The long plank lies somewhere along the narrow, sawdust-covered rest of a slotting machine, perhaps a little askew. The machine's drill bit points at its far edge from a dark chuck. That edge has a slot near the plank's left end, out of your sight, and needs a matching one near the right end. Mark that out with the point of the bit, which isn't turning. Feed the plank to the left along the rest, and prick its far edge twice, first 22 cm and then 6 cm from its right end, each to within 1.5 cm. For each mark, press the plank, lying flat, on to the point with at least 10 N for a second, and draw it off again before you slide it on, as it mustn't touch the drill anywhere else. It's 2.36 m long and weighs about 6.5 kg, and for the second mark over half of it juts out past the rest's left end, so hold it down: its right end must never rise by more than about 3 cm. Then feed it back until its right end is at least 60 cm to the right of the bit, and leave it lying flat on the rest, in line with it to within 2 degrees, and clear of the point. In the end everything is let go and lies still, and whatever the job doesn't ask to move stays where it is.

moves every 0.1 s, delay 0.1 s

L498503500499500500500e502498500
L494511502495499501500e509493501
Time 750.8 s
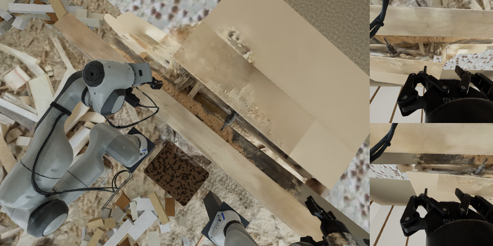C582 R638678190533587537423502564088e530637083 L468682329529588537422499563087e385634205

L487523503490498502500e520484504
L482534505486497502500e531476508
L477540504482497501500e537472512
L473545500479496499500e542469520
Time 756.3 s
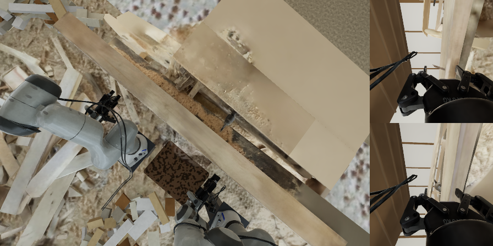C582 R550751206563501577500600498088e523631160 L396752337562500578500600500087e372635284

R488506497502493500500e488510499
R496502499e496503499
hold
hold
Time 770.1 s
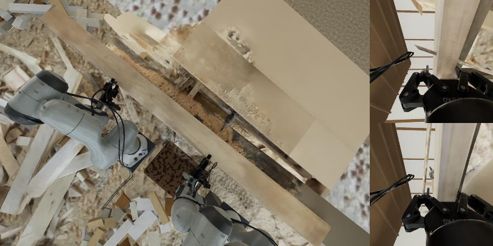C582 R543766236558502582500600498075e517646172 L387765362543502590500600498076e369645294

R501501500 L498500499
R501504500 L498503499
R501504500 L498503499
hold
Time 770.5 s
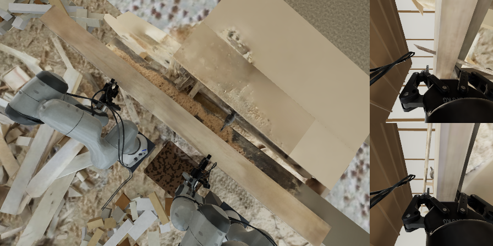C582 R543767236558500582501600500075e516647173 L387766362543501590501600499076e368646294

hold
hold
hold
hold
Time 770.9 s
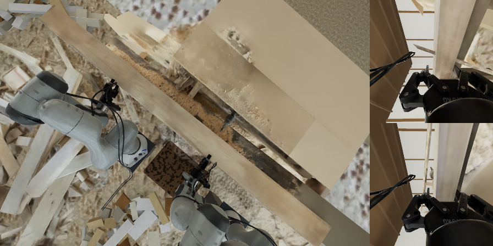C582 R543767236558500581500600500075e516648173 L387766361543500590500600499076e367646294

hold
R499500499 L502500502
R498500498 L504500505
R498500497 L505500507
R498500497 L505501507
R498500499 L503501504
R499500499 L501501502
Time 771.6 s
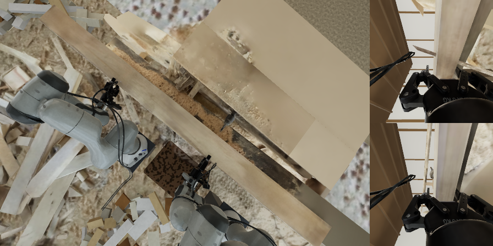C582 R542767235558500581500600500075e516648172 L388765363544500590501600500076e368646295

hold
hold
R501496501 L501497502
R502492502 L502493503
R501489502 L502490502
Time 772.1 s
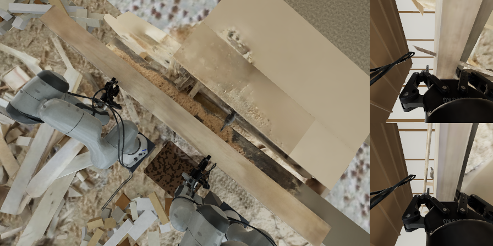C582 R542766235558500581500600500075e516647172 L389765364543501590500600499076e368646295

R501488502 L501487501
R501484501 L501483501
R500481501 L501480501
R500481501 L501480501503500499500
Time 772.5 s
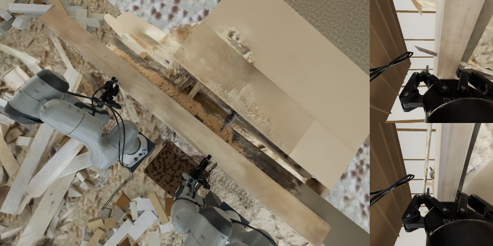C582 R543764236558502581499600498076e518644171 L389763364543503590499600497076e370643294

R500483501 L501482501
R500486501 L500485501503500498500
R499487501502500498500 L500486501503500498500
R499488502502500498500 L499487502503500498500
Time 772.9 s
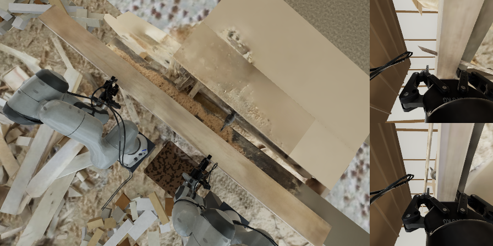C582 R543763236558502581499600498076e519642171 L389762364543503590499600497076e371641293

R498488502502500498500 L498487502503500498500
R497488503502500498500 L497487503503499498500
R497488504502500498500 L496487504503499498500
R495487505503500498500 L495487505503499499500
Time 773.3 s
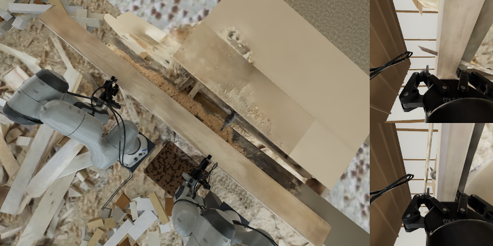C582 R543763236558502581499600497076e519642171 L389762364543503590499600497076e371641293

R494487506503499499500 L494487506503498499500
R493487508503499499500 L492487507503498499500
R492487509503499498500 L491486508503497499500
R492487510503499498500 L491486508504498499500
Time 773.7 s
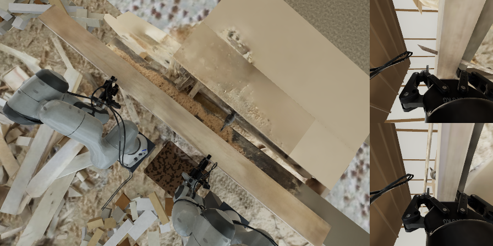C582 R542763236559503581499600497076e519642171 L388762365542504591499600496076e372641293

R492487510503499498500 L491486508504497499500
R493487509503499498500 L491487508504498498500
R493487510503499498500 L491487508503497498500
R492487510503499498500 L490487508504498499500
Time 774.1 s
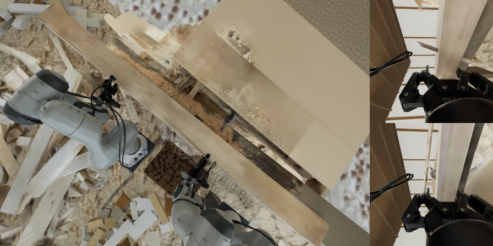C582 R540763237559503581499600497076e519643171 L386762366540504592500600496076e372641293

R492487510503499499500 L490486508504497499500
R493487510503499499500 L490486508504498499500
R493487510503499498500 L491487507503497499500
R493487510503499498500 L490487507503498499500
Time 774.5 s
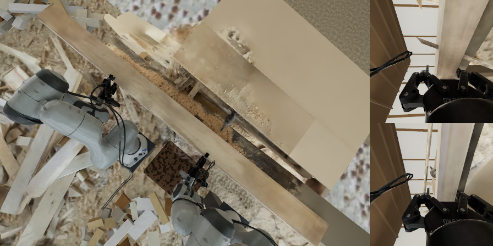C582 R539763239559503581499600497076e519643171 L384762367538504592499600496076e372641293

R493487511503499498500 L490487508503497499500
R493487511503499498500 L490486508504498499500
R493487511503499498500 L490486508504497499500
R493487511503499498500 L490486507504498499500
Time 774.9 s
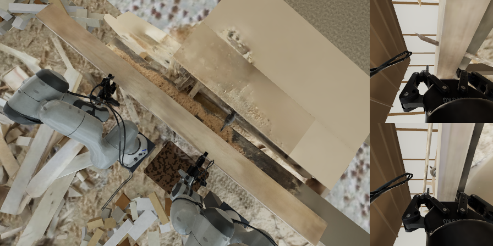C582 R537763240559503581499600497076e519643172 L383762369536504593499600496076e372641293

R493487511503499498500 L490486507504497498500
R493487511503499499500 L490486507504497498500
R493487511503499499500 L490487507504497499500
R493487511503499498500 L490486507504498499500
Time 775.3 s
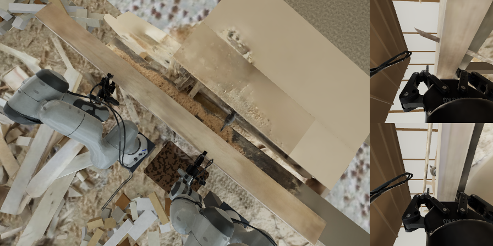C582 R536763242559503581499600497076e518644172 L381762370534503594500600496076e371641293

R493487511503499498500 L490486508503499499500
R493487511503499498500 L490487508503499499500
R493487511503499498500 L490486508504499499500
R493487511503499498500 L490486507504499499500
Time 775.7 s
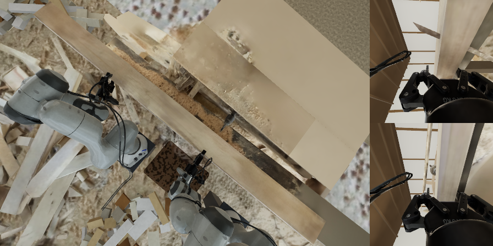C582 R534763243559503581499600497076e518644172 L379762371534504594500600496076e371642293

R493487511503499498500 L490486507504499499500
R493487510503499498500 L490486507504499499500
R493487510503499499500 L490486508504499499500
R493487510503499499500 L490486508504499499500
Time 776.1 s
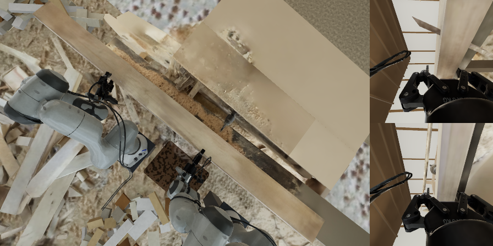C582 R533763245559503581499600497076e518645172 L378762372533504594499600496076e371642294

R492487511503499498500 L490487508503499499500
R492487510503499498500 L490486508503499499500
R492487510504499498500 L490486508504499499500
R493486510503499498500 L490486508504499499500
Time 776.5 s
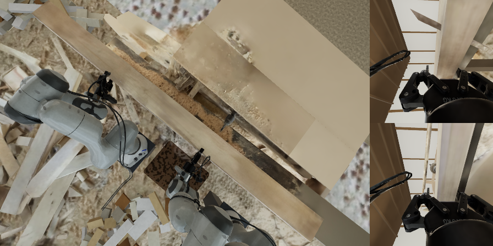C582 R531763246559503581499600497076e518645173 L376762374533504594499600496076e371642294

R492487510503499498500 L490486508504499499500
R493487510503499499500 L490486508504499499500
R493487510503499498500 L490486508504500499500
R493487510503499498500 L490486508504500499500
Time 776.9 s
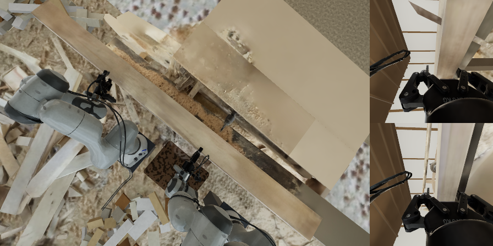C582 R529763247558503581499600497076e518646173 L375762375533504594499600496076e371643294

R493486510503500498500 L490486507503499499500
R493486510503500498500 L490486507503499499500
R493486509503499498500 L491486507503499499500
R492486510503499499500 L490486508504499499500
